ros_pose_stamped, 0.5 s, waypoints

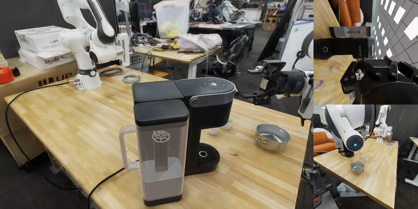R 485 75 293, 48 88 4, -1 -4 100, 75. Camera 261 594 515, 69 -53 -50, -62 -79 -2
pose: {position: {x: 0.4852, y: 0.0753, z: 0.2932}, orientation: {x: 0.176, y: 0.670, z: 0.700, w: 0.175}}
gripper: {position: 0.0754}

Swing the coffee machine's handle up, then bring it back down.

pose: {position: {x: 0.4707, y: 0.0644, z: 0.3104}, orientation: {x: 0.166, y: 0.668, z: 0.704, w: 0.172}}
gripper: {position: 0.0886}
